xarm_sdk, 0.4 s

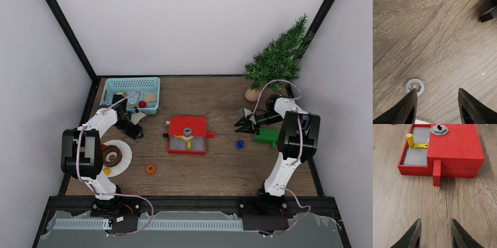R 325 -224 108, -1 83 -55, 100 0 -1, 28. L 320 240 68, 12 -31 -94, -59 -78 18, 39. Camera -168 -8 952, 52 2 -85, 0 -100 -2
right.set_servo_cartesian([324.5, -223.6, 107.8, -179.3, -56.3, 89.5])
right.set_gripper_position(256)
left.set_servo_cartesian([320.3, 239.9, 68.1, 169.2, -16.0, -34.1])
left.set_gripper_position(352)

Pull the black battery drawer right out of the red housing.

right.set_servo_cartesian([324.5, -223.7, 107.9, -179.3, -56.4, 89.5])
right.set_gripper_position(257)
left.set_servo_cartesian([331.4, 212.2, 73.3, 166.8, -33.6, -52.4])
left.set_gripper_position(365)
